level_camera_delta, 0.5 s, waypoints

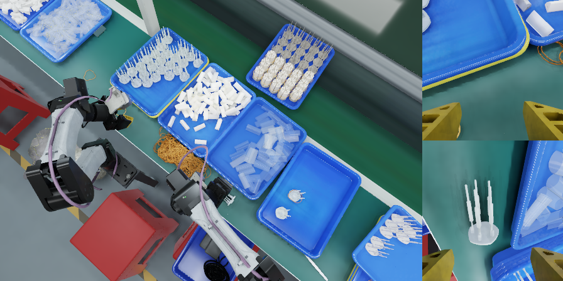R 31 864 48, 44 89 15, 55 -40 74, 62. L -304 865 340, 56 77 29, 50 -4 -86, 51. Camera 947, 0 96 26, 100 0 0

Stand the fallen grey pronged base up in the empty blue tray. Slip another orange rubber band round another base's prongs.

R500500500500500500501 L430518531503490501500
